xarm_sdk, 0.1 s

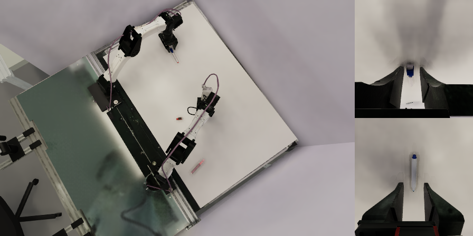R 405 -121 49, 21 27 -94, -80 60 0, 36. L 474 339 13, -1 -1 -100, 99 -10 -1, 36. Camera 129 -266 1318, 10 15 -98, 84 -55 0
right.set_servo_cartesian([405.2, -120.6, 49.0, -179.8, 20.0, -126.7])
right.set_gripper_position(334)
left.set_servo_cartesian([474.2, 339.0, 13.1, -179.5, 0.4, 84.2])
left.set_gripper_position(329)

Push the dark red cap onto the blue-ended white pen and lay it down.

right.set_servo_cartesian([405.3, -120.6, 49.0, -179.7, 20.0, -126.6])
left.set_servo_cartesian([476.5, 338.4, 16.1, -180.4, 0.4, 84.2])
left.set_gripper_position(335)
